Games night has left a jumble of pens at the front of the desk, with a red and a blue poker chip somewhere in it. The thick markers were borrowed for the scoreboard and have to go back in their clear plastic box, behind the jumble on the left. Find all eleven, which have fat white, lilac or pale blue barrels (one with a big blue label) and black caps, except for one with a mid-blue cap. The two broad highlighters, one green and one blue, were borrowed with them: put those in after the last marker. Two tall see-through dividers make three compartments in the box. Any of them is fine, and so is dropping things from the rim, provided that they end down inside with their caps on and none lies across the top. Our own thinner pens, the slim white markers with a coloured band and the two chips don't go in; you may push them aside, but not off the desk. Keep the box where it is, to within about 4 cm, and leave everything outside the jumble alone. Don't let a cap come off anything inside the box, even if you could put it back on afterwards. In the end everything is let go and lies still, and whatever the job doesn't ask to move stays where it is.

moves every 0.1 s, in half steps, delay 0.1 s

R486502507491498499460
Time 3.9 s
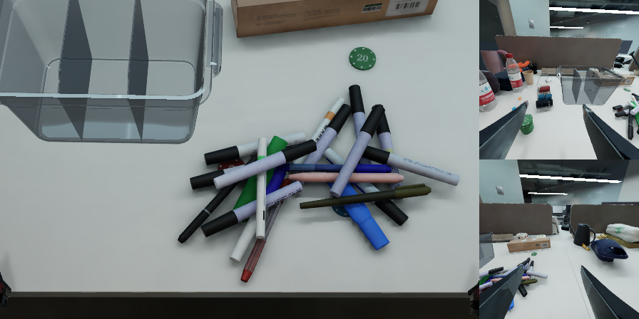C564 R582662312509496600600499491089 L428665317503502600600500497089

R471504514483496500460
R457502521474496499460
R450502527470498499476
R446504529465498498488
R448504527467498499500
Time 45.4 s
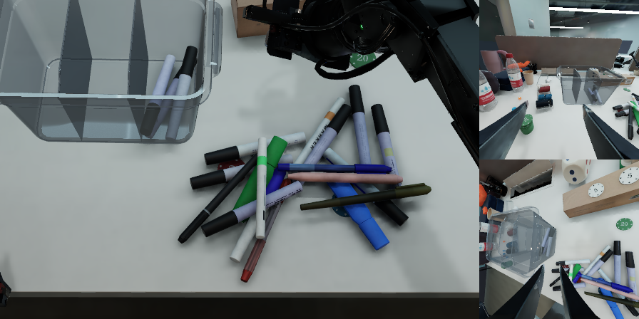C564 R517664366458580542590543507026 L428665317503502600600500497089

R560540480496498478500
R558544479494500477500
R554546481495500475500
R553548483495500475500
R553548483495500475500
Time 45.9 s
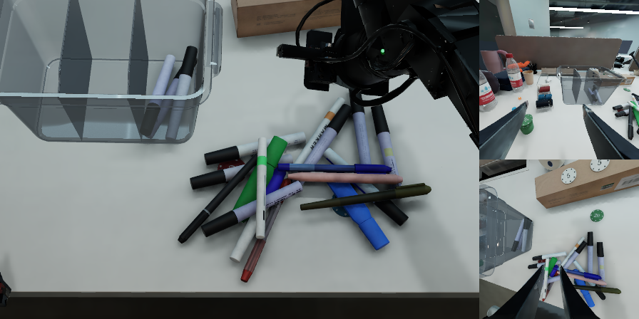C564 R530675362473588538596527506026 L428665317503502600600500497089

R553548486495500475500
R550542488496500478500
R542536488496500481500
R536530490499500484500
R522516493500498490500
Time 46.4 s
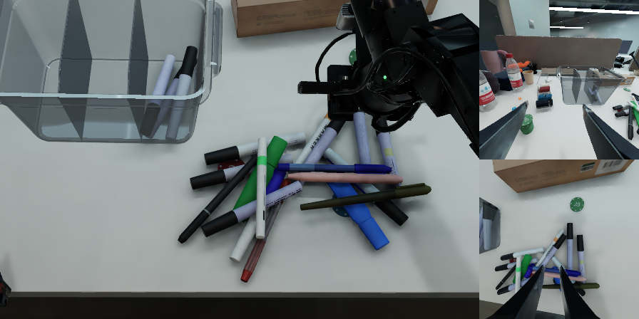C564 R540686359488593534599510505026 L428665317503502600600500497089

R519510494500500493500
R518510495500500493500
R522512493498500492500
R519512494497500493500
R516512494497500493500
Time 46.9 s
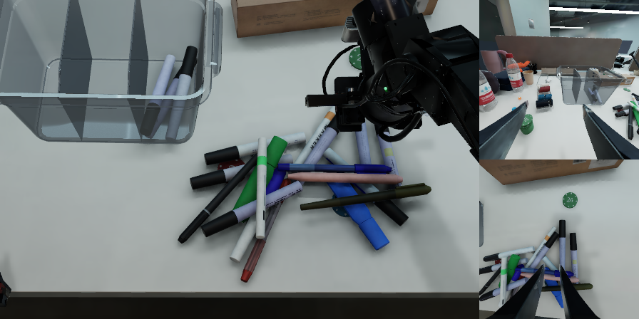C564 R543689358494594534600505506026 L428665317503502600600500497089

R516512494497500493500
R517514492497500493500
R516512494497500493500
R511508495
R506504495
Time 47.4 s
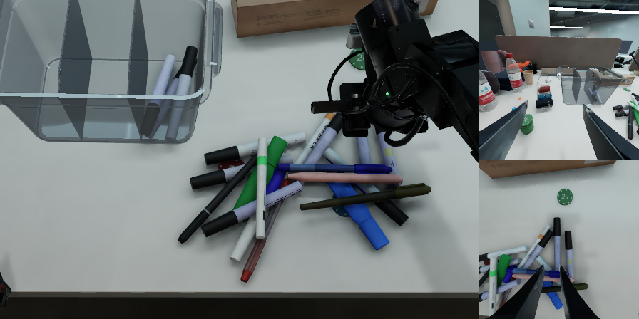C564 R546691358497594533600501506026 L428665317503502600600500497089

R505504496
R505504496
R505504496
R503504495
R503504495
R502504497
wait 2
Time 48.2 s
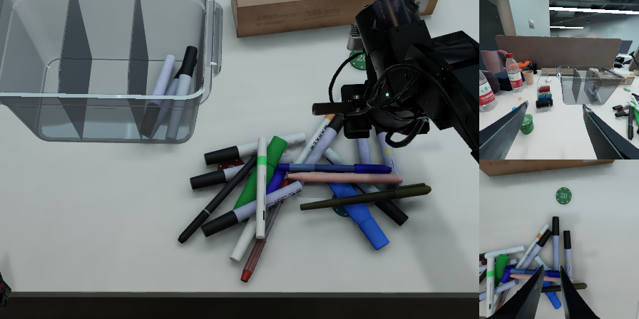C564 R546691357498594533600500506026 L428665317503502600600500497089

R502528494
R503554492
R501566506
R498564521
R496550524
R495538521
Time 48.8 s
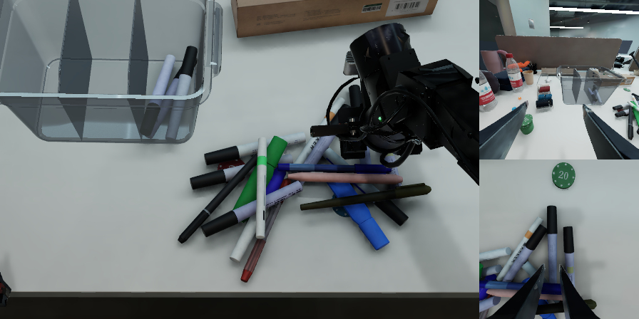C564 R547705357499595531600499506026 L428665317503502600600500497089

R496520517
R497512512
R497504508
R495502507
R497498505502500501480
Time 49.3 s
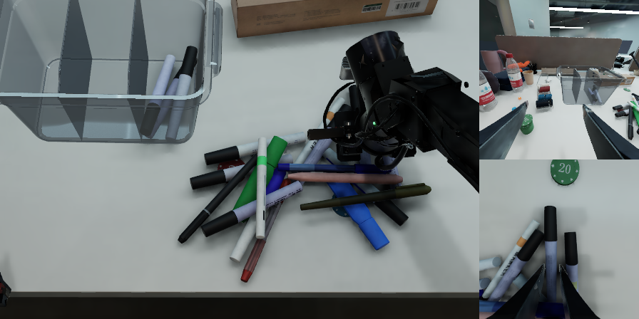C564 R547709359499595532600499506026 L428665317503502600600500497089

R497498505502500501480
R497498505502500501490
R497498505502500501492
R497498505502500501492
R498498503502500501492
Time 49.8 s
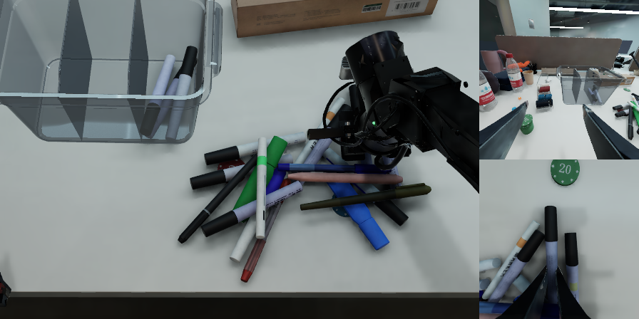C564 R547710359499595532600499506015 L428665317503502600600500497089

R498496503506500502490
R499494502511500502490
R501490503518500502490
R501488503522500500490
R501486506524502500490
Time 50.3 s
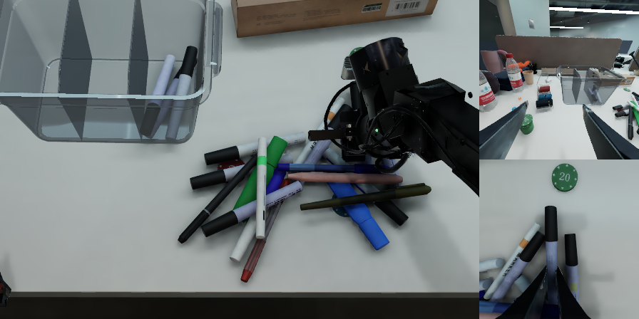C564 R547709359497592539600501506015 L428665317503502600600500497089

R501484506526502501490
R502484508526500501490
R500482510526500501490
R500480514527500499490
R500478514529500500490
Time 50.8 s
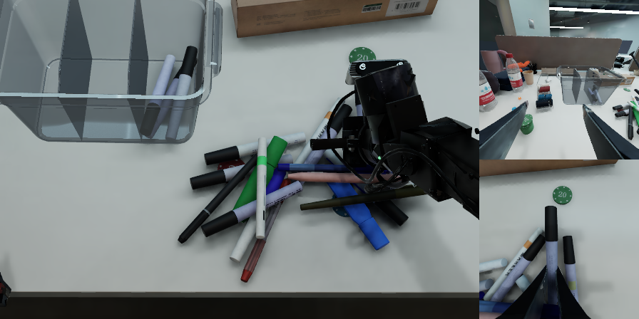C564 R547707360497584554600500505015 L428665317503502600600500497089

R499468516526500501490
R497458515523500501490
R498450511516500501490
R499452504509500501490
R497448501500500507490
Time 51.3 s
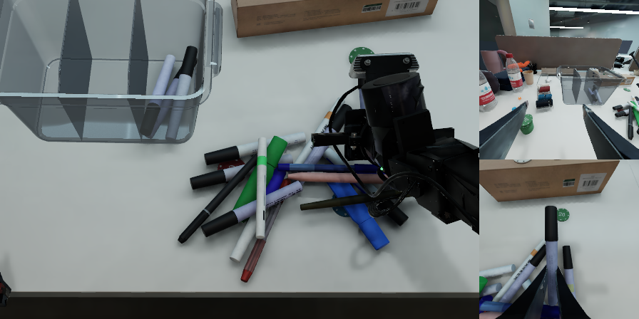C564 R547700362496575567600500505015 L428665317503502600600500497089

R493444500494498513490
R482444498488496525490
R482448495482496534490
R478452493479496539490
R476452493479494539490
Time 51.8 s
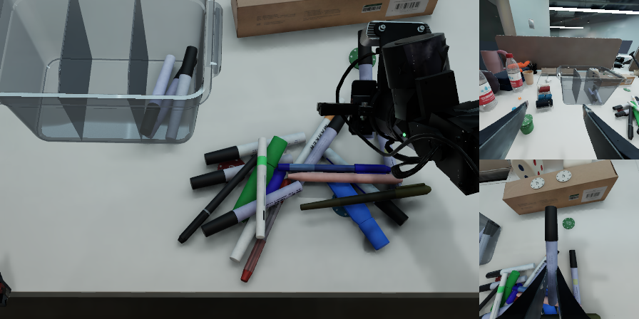C564 R544687363483577561598516507015 L428665317503502600600500497089

R475454495479494539490
R473456494477494540490
R481478492485496526490
R490494490491498513490
R496502495
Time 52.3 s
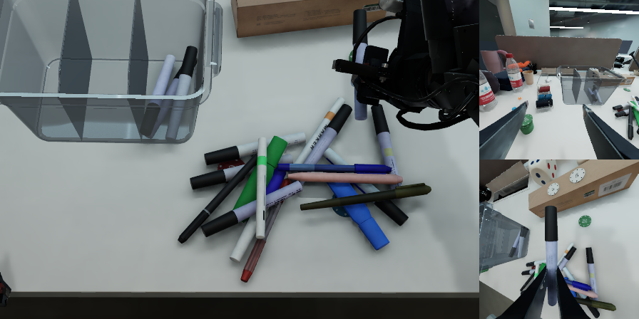C564 R540678364462577551591541506015 L428665317503502600600500497089

R495500497
R495500497
R497498498
hold
hold
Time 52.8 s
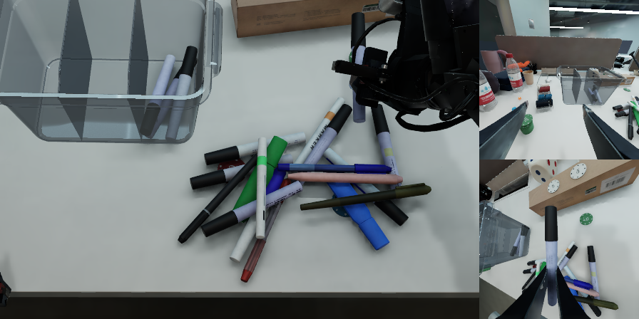C564 R540678363461578549590543505015 L428665317503502600600500497089

hold
hold
R482490502498498503490
R465480505495498507490
R448474506494498513490
R440472503490498515490
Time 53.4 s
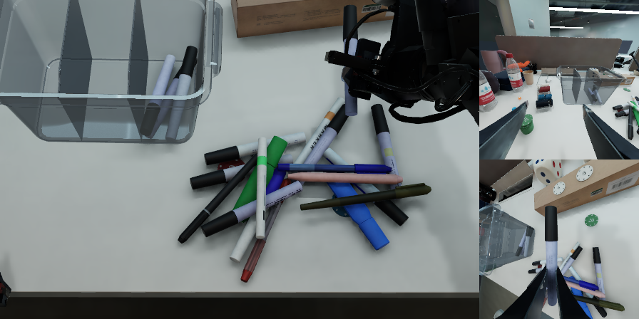C564 R536675364458577548589545506015 L428665317503502600600500497089

R438470506490498515490
R438470506490498515490
R439472504490498515490
R437472503487498515490
R436470505487498515490
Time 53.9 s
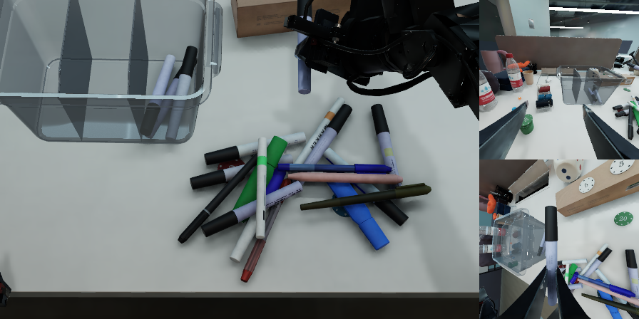C564 R521667366448574543583556504015 L428665317503502600600500497089

R436470505490498515490
R436474505490500515490
R435476504489500512490
R433484505490498510490
R431492506492498509490
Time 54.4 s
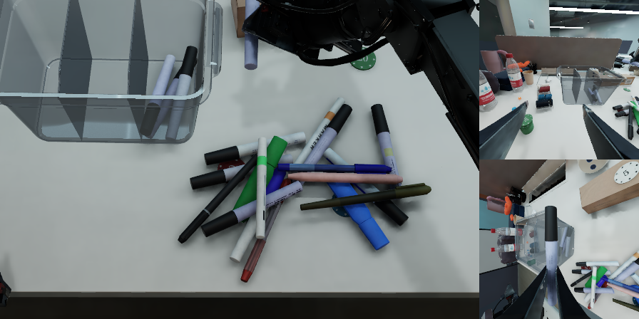C564 R505659369439570537576566501015 L428665317503502600600500497089

R433508505493500507490
R441516505494500505490
R459514506
R470514509
R474512509501502503490
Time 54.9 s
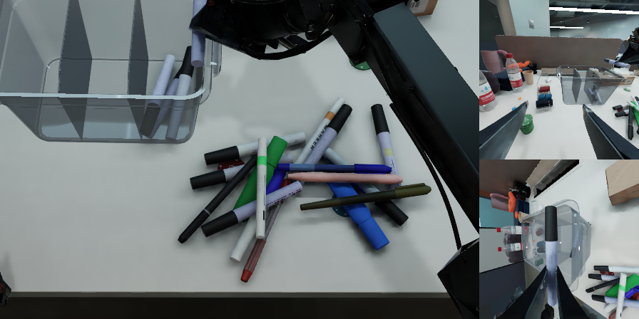C564 R492661370435569533572569498015 L428665317503502600600500497089

R474514506
R478510507
R481506506
R484506509
R490504508
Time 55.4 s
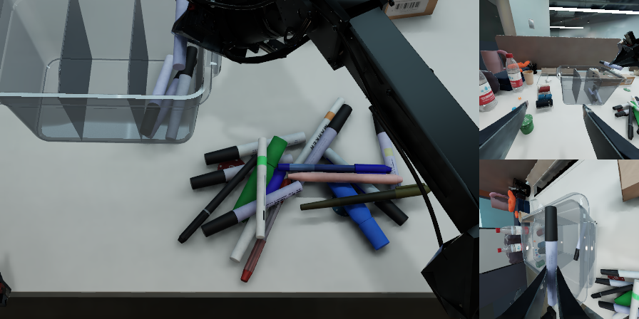C564 R487664370434568532571570498015 L428665317503502600600500497089

R490504508
R488504507
R487506505502500501490
R491506503500500500518
R497502505502500501518
